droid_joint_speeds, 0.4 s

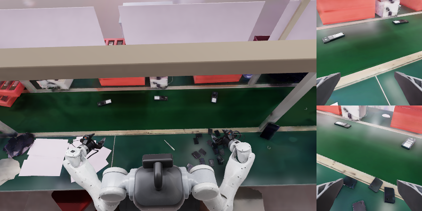R joints -107 -68 138 -115 -7 37 73, 360 -404 170, 76 30 -58, 40 -92 4, 80. L joints 100 -74 -141 -114 17 38 -83, 359 405 174, 77 -32 -56, -37 -93 1, 80. Camera -172 -14 1354, 55 1 -84, -2 -100 -2

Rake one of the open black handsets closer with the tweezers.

[0.00, 0.06, -0.20, -0.03, 0.09, -0.01, -0.20, 0.00, 0.00, 0.00, 0.00, 0.00, 0.00, 0.00, 0.00, 0.00]
